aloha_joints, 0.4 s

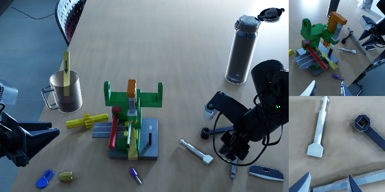R joints 4 105 77 -42 -18 -46, 402 -215 60, 25 33 -91, 81 -58 1, 41. L joints -11 59 36 1 37 1, 298 145 204, 62 -72 -29, -68 -69 24, 29. Camera -58 -41 600, 75 3 -65, 5 -100 0
[-0.186, 1.031, 0.636, 0.014, 0.643, 0.014, 0.34, 0.078, 1.833, 1.346, -0.741, -0.320, -0.807, 0.48]

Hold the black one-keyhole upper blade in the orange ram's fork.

[-0.375, 1.003, 0.720, -0.155, 0.383, -0.210, 0.34, -0.083, 1.842, 1.402, -0.953, -0.333, -1.194, 0.51]
